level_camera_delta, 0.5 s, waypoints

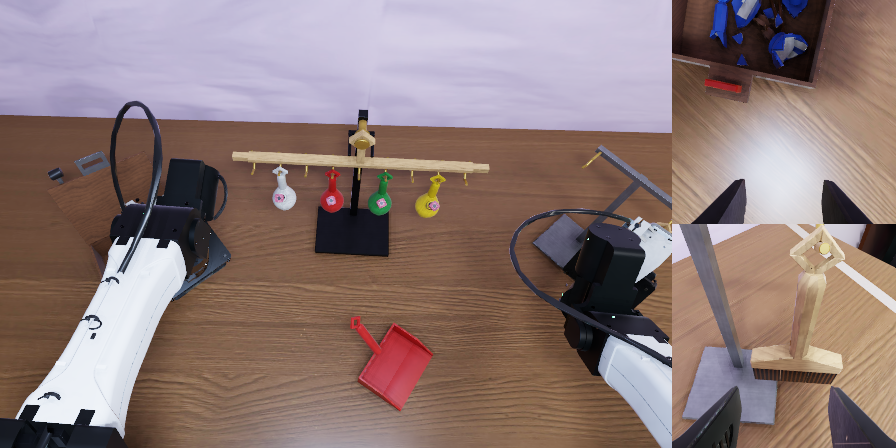R 449 672 309, 67 46 58, 68 -5 -73, 41. L -208 686 290, -23 94 24, 76 2 65, 39. Camera 849, 2 88 47, 100 -2 0

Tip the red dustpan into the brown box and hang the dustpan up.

R411518460480451501501 L381476548517522510501
